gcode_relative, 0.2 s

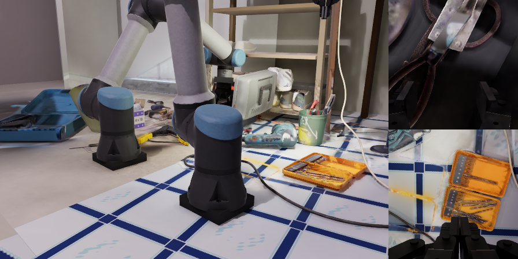R 444 -261 496, 5 2 -100, 26 -97 -1, 1. L 644 312 82, -16 -7 -99, -61 79 4, 48. Camera -586 -743 414, 68 69 -26, 71 -70 0

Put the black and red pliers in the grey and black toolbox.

T1 G91 G1 X0.0 Y0.0 Z0.0 A0.0 B0.0 C0.0 S0.0
T2 G91 G1 X-1.1 Y4.3 Z0.5 A0.8 B-1.7 C8.1 S48.2
